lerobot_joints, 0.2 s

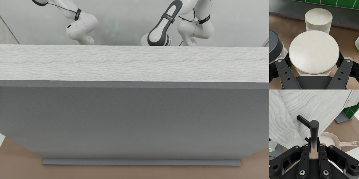R joints 49 -54 -75 -98 -2 82 -88, 374 -696 356, 26 71 -65, 94 -34 0, 16. L joints -24 -4 -25 -141 87 133 -130, 483 123 118, 82 23 -52, 27 -96 0, 77. Camera 1055 -30 879, -60 0 -80, -1 100 1
{"right_j1.pos": 48.9, "right_j2.pos": -54.1, "right_j3.pos": -74.9, "right_j4.pos": -97.7, "right_j5.pos": -2.5, "right_j6.pos": 81.9, "right_j7.pos": -87.7, "right_grip.pos": 18, "left_j1.pos": -24.4, "left_j2.pos": -3.5, "left_j3.pos": -24.8, "left_j4.pos": -141.2, "left_j5.pos": 87.5, "left_j6.pos": 132.7, "left_j7.pos": -130.0, "left_grip.pos": 88}

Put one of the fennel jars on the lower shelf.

{"right_j1.pos": 49.7, "right_j2.pos": -54.1, "right_j3.pos": -75.2, "right_j4.pos": -97.4, "right_j5.pos": -2.0, "right_j6.pos": 82.1, "right_j7.pos": -87.3, "right_grip.pos": 1, "left_j1.pos": -23.4, "left_j2.pos": -13.4, "left_j3.pos": -20.8, "left_j4.pos": -139.6, "left_j5.pos": 77.9, "left_j6.pos": 137.8, "left_j7.pos": -113.8, "left_grip.pos": 42}
